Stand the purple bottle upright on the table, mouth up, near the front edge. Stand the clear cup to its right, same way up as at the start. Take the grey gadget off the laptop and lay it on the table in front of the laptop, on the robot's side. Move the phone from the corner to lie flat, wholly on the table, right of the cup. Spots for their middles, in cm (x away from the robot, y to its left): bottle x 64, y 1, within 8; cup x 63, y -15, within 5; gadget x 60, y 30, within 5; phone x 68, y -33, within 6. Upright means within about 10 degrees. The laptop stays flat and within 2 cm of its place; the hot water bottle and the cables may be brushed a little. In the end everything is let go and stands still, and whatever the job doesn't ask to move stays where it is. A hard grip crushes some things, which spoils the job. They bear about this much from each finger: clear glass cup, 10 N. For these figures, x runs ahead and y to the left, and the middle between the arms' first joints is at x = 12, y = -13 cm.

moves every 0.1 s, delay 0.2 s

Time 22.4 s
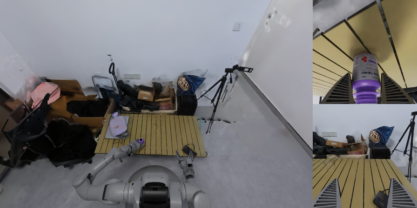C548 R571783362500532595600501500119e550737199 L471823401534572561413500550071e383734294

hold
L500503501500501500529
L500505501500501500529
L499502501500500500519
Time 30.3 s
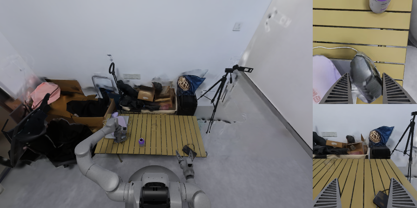C548 R571783362500532595600501500119e550737199 L415814407501600507505507400077e393694327

hold
L495502490
L489506481
L479513470
L472517465
L477521471
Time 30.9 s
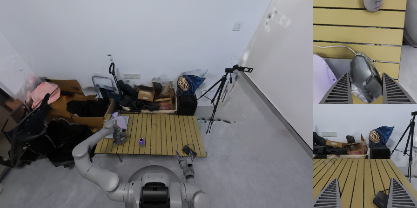C548 R571783362500532595600501500119e550737199 L413816401502600506505506400077e390694323

L485523481
L492517492
L495511496
L497505501
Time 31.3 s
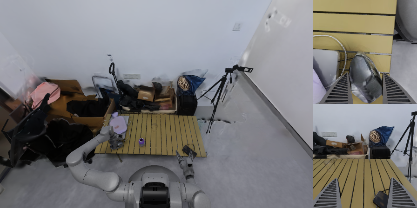C548 R571783362500532595600501500119e550737199 L407823391502600507505506400077e385696315

L496502501
L497501502
L497501502
L497501502
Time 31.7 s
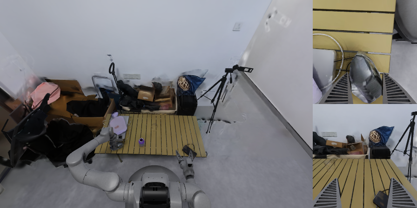C548 R571783362500532595600501500119e550737199 L406825390502600506505506400077e385697314

L497501502
L498500501
hold
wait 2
L500501500500500500521
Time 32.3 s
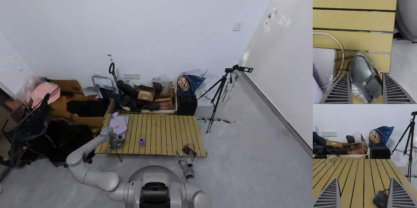C548 R571783362500532595600501500119e550737199 L406825391501600507505507400077e385697314

L500502500500500500521
L500501500500500500515
L500499500
L500487500
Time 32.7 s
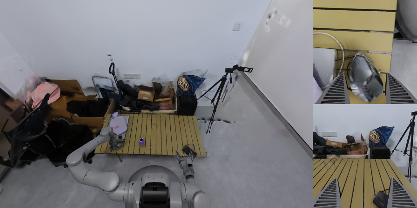C548 R571783362500532595600501500119e550737199 L406826391501600507505507400095e385697314

L500475500
L499459500
L499449499
L499453500
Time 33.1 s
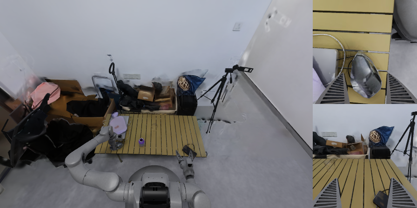C548 R571783362500532595600501500119e550737199 L406820390501600506504506400096e384695312

L500463500
L500480499
L500492500
Le501495500
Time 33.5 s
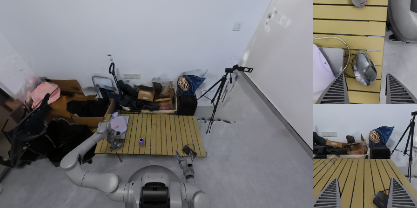C548 R571783362500532595600501500119e550737199 L406804390501600507504507400096e382691307

Le501495500
L501493506
hold
L501504495
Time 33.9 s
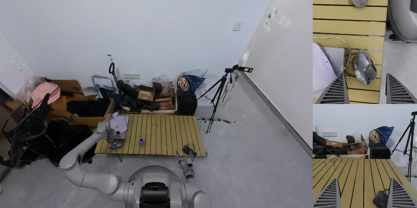C548 R571783362500532595600501500119e550737199 L405803389501600507504507400096e382690307

L501503497
hold
hold
hold
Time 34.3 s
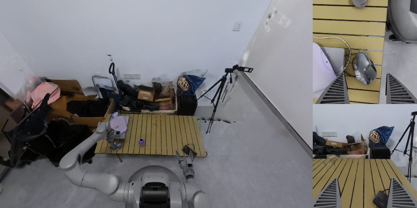C548 R571783362500532595600501500119e550737199 L405803390501600507505507400096e382690307

hold
R505506503499496499487
R510512505497492499487
R519525511494484498494
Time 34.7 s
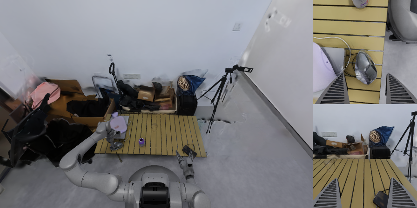C548 R571783362499533595600500501115e552739200 L405803390501600507505507400096e382690307

R525533516492479497500
R531537521491475496500
R532538522491473495500
R535537523491473495500
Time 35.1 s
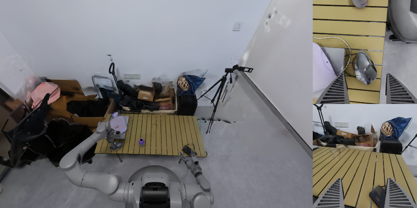C548 R580795365479542588597499524104e569753210 L405803390501600507505507400096e382690307

R535536523492474495500
R534530523493476495500
R531529521493478495500
R526520517495483496500
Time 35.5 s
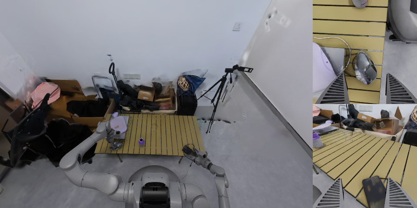C548 R592811371452555568582500558104e601762234 L405803390501600507505507400096e382690307

R522512515498488496500
R512504510500494497500e517489522
R506499506e511490507
hold
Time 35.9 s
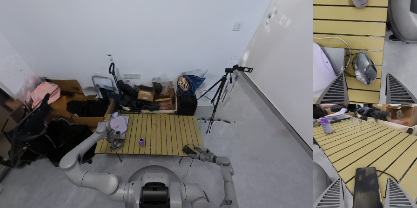C548 R600820376441561553568502573104e614760253 L405803390501600507505507400096e382690307

R500502498
hold
hold
hold
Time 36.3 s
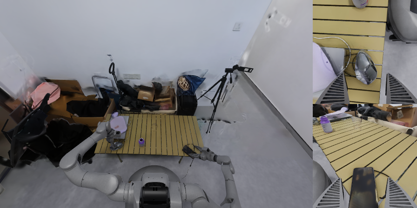C548 R602820377441561553567500574104e617758255 L405803390501600507505507400096e382690307

hold
R498505501500500501494
R496510502500499501494
R493516507
R491521510500499500500e502501510
R492521510e503500510
R495517510
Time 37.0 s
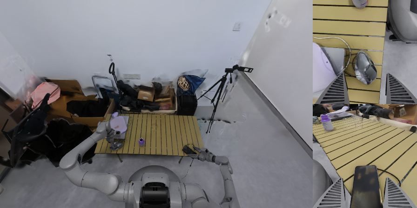C548 R599825377440561551566502575097e616759256 L405803390501600507505507400096e382690307

R497510508
R499505507
R500502505501500499492
R501500503501499499492
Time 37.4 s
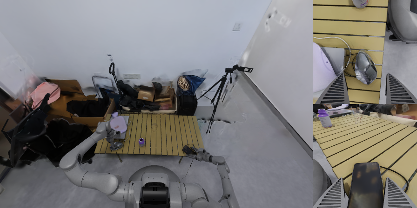C548 R596833379439561551566503575097e616760259 L405803390501600507505507400096e382690307

R501499502501499500491e505495501
Re505494501
R502499501500500499492
R501500500500500499495
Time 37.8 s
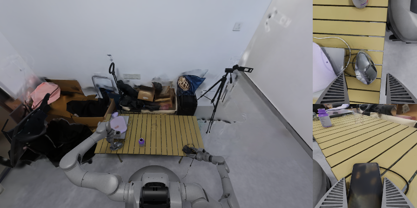C548 R596833380439561551565502576086e616760260 L405803390501600507505507400096e382690307

R501499500500500500486
R500499500500500500488
R500499500500500500493
R500499500500500500493
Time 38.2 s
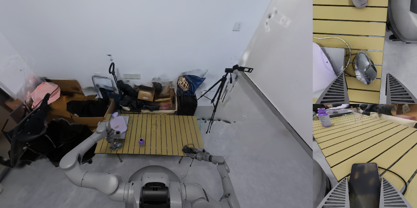C548 R596833380439561551565501576075e617759260 L405803390501600507505507400096e382690307

R500495501500500500493
R499492501
R496485504
R493481506
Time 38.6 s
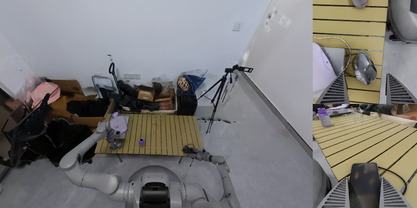C548 R596832380440561551565501576075e617758260 L405803390501600507505507400096e382690307

R492483506e508490499
R493487504e507491499
R496494502
R498497501
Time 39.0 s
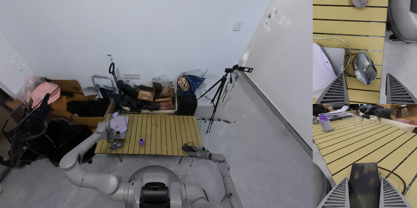C548 R594826382439561551565501576075e619756259 L405803390501600507505507400096e382690307

hold
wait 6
R491500508500501500504
R482500515
R464498528
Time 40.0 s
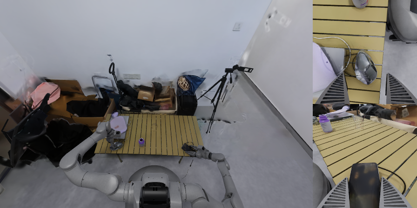C548 R593825383440561551566501575075e620755260 L405803390501600507505507400096e382690307

R453496540
R446491549502501500500
R445488553
R450492548
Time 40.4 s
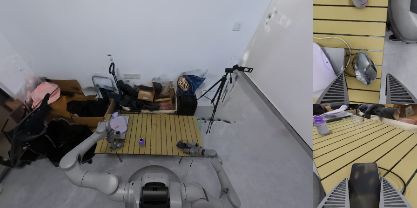C548 R578827393440562551566503575075e618758267 L405803390501600507505507400096e382690307

R458496545
R472504533
R482510524
R492511513
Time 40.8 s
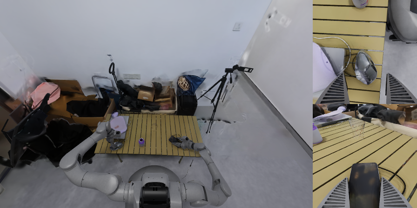C548 R560828409440562551567502575075e613764280 L405803390501600507505507400096e382690307

R496505508
R499502504
R498501502
R499500502
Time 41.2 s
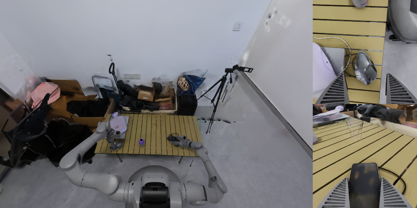C548 R557832413441561552567502574075e609767284 L405803390501600507505507400096e382690307

R499500502
R499499502
R498499501
R499500501
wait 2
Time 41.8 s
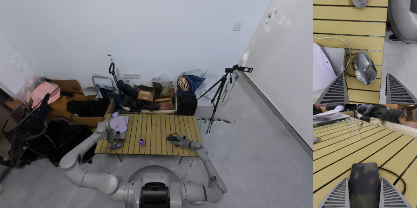C548 R557832413441561552567502574075e609767284 L405803390501600507505507400096e382690307

hold
hold
R500502500500500500526
R500504500500500500526
R500503499500501500518
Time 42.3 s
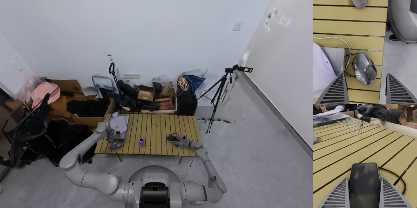C548 R556832413441561553567501574078e609767284 L405803390501600507505507400096e382690307

R500501499
R501493498
R504486497
R510475491
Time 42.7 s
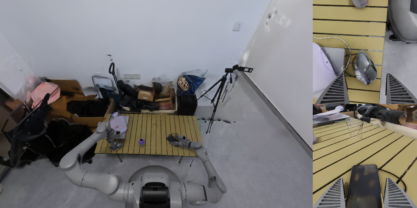C548 R556831414441561553567500574099e609767284 L405803390501600507505507400096e382690307

R514468485
R512476483
R509487484
R504496489
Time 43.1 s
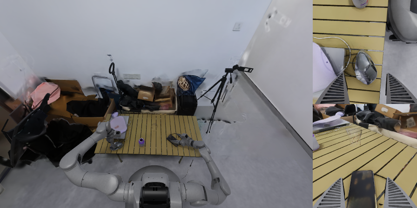C548 R560819412441560554568500574099e613764282 L405803390501600507505507400096e382690307

R501502493
R500503496
R500502497
R500502497
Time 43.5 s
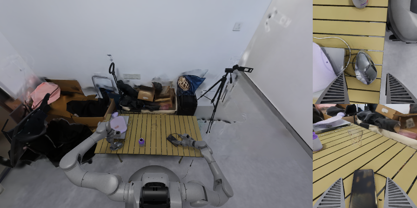C548 R561817410441561554568500574099e615762280 L405803390501600507505507400096e382690307

R500502497
R500502497
R500501498
hold
hold
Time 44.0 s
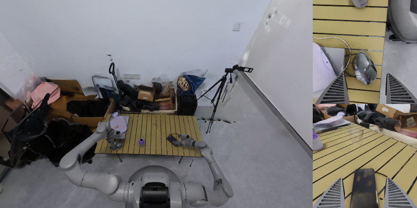C548 R561818409441561553568501574099e615762279 L405803390501600507505507400096e382690307

hold
R489499504501502501511
R478499509503505502511
R455499517505511504507
R438499522507515506500
R429496523508516507500
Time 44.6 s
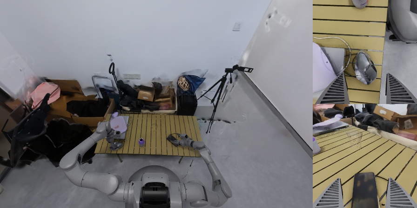C548 R558817411442559556570500571108e614764279 L405803390501600507505507400096e382690307

R431493525509516507500
R430490527509516507500
R430489528510517507500
R445487524508513506500
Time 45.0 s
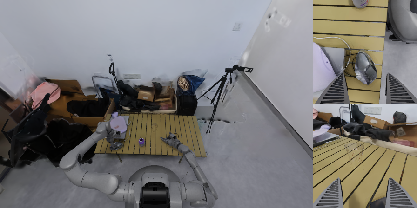C548 R534818419453549573584499554109e594777276 L405803390501600507505507400096e382690307

R462490518506509505500
R483493512504505502500
R493495505
R500495504
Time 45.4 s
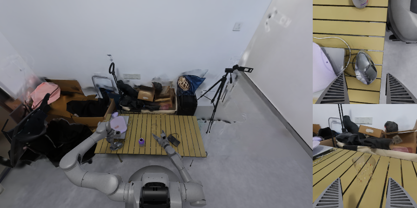C548 R512816428465539585593501538109e572784275 L405803390501600507505507400096e382690307

R500496503
R500496503
R500497503
R500497502
R500499501
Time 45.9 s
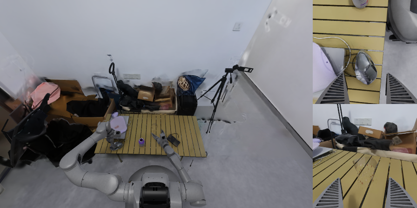C548 R511816428465538586593501537109e570784276 L405803390501600507505507400096e382690307

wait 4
R497503507
R495506514
R490511528
R485514538
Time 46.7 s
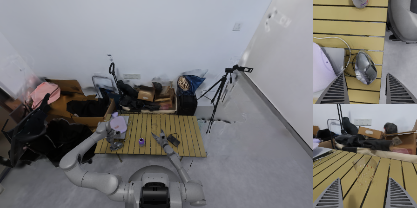C548 R511816430466537586593500537109e569784278 L405803390501600507505507400096e382690307

R484512539500500501491
R486509534500500501491
R489505523500500501495
R493502514
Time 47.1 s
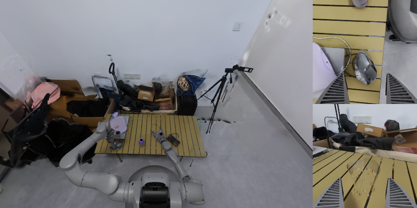C548 R506822443466538586593501536102e563783289 L405803390501600507505507400096e382690307

R495500506500499501483
R497500502500499500483
R498500500500500500492
hold
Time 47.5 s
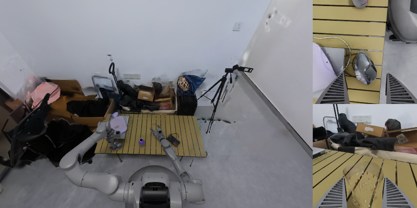C548 R504824448466537586593501536085e560781294 L405803390501600507505507400096e382690307

hold
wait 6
R500501499500500500495
R500501500500500500495
R500500500
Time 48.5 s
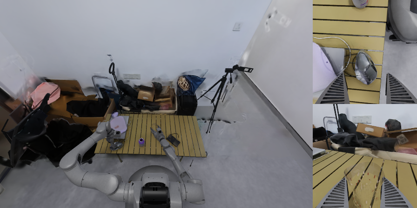C548 R503823448466537586593501536080e560781294 L405803390501600507505507400096e382690307

hold
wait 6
R501498499
R501495498
R502489495
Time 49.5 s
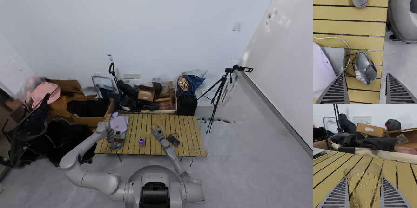C548 R503823448466537586593501536077e560781294 L405803390501600507505507400096e382690307

R504484493
R504485492
R504489493
R503495496
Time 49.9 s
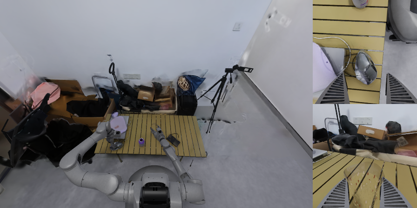C548 R503819446466537586593501537077e561782292 L405803390501600507505507400096e382690307

R503498499
R503500500
R503500501
R503499501
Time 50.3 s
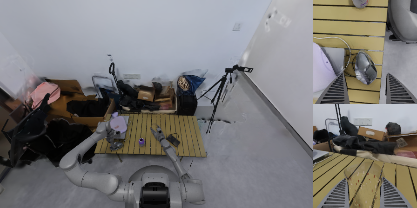C548 R503817444466537586593501537077e561782291 L405803390501600507505507400096e382690307

R502499501
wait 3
R502500490
R504500479
R507502459
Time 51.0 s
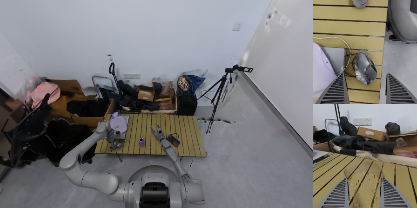C548 R504816444466537586593501536077e562783289 L405803390501600507505507400096e382690307

R509503445
R510505435
R511505432
R510509438
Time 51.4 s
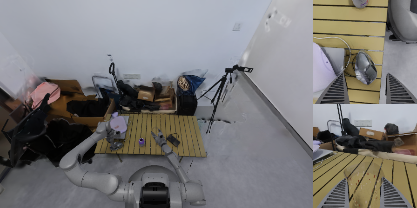C548 R507815428466536587593502536077e567784275 L405803390501600507505507400096e382690307

R509512445
R507514462
R504517475
R502512488
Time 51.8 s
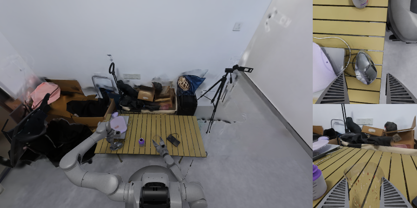C548 R510818406466537586593502536077e573782255 L405803390501600507505507400096e382690307

R500509494
R499504498
R498502499
R498500499
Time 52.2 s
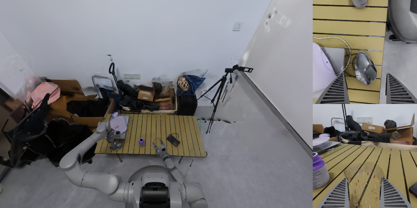C548 R512822402466538586593502536077e575780250 L405803390501600507505507400096e382690307

R498500499
R498500499
R498499499
R498500499
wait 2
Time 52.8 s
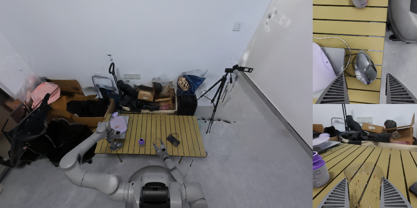C548 R511823401466537586593501536077e575780250 L405803390501600507505507400096e382690307

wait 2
R499502500
R499503500
R500502500500500500533
R500500500500500500533
R502497496500500500520
R504495491
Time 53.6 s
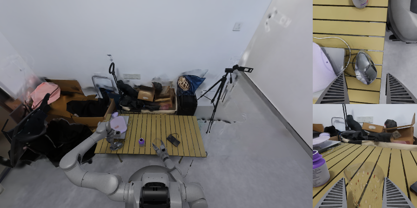C548 R511824401466537586593501536098e575780249 L405803390501600507505507400096e382690307

R509490480
R514487471
R516487465
R516487464
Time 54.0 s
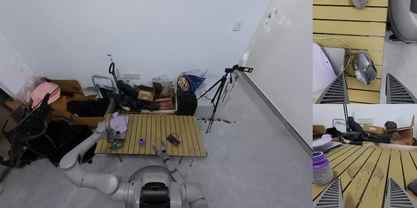C548 R512821397465537586593501537108e577779246 L405803390501600507505507400096e382690307

R512490473
R509493482
R506496492
R503498498
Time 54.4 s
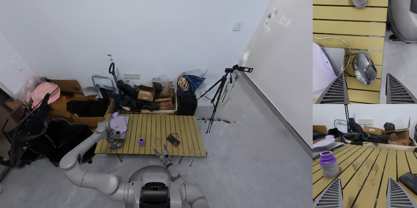C548 R517815384466537586593501537108e583772234 L405803390501600507505507400096e382690307

R503498501
R503498502
R503498502
R503499502
R502499501
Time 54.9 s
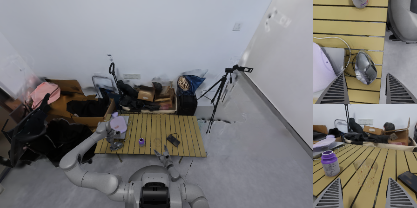C548 R518815382466538586593501537108e583771232 L405803390501600507505507400096e382690307

hold
hold
hold
hold
